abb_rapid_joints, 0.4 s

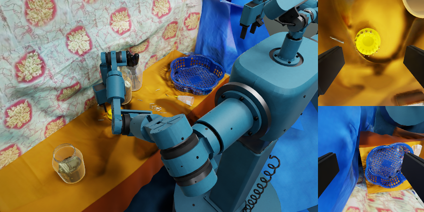R joints -19 49 62 -115 99 138 -111, 346 -398 343, 1 4 -100, -1 100 4, 72. L joints -135 -99 122 -66 -16 106 -23, 608 247 74, 4 -2 -100, -20 -98 1, 72. Camera -227 669 1022, 52 -45 -72, -66 -75 0
T_ROB_R: MoveAbsJ [-18.8,49.0,62.1,-115.3,98.6,138.3,-110.7], vmax, fine, tool0;
T_ROB_R: g_MoveTo 72.0;
T_ROB_L: MoveAbsJ [-134.9,-99.2,122.0,-65.6,-16.5,105.6,-23.4], vmax, fine, tool0;
T_ROB_L: g_MoveTo 72.0;

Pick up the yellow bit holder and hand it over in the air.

T_ROB_R: MoveAbsJ [-18.9,48.7,62.3,-115.3,98.5,138.3,-111.1], vmax, fine, tool0;
T_ROB_L: MoveAbsJ [-133.6,-98.8,122.5,-58.2,-15.6,97.6,-21.7], vmax, fine, tool0;
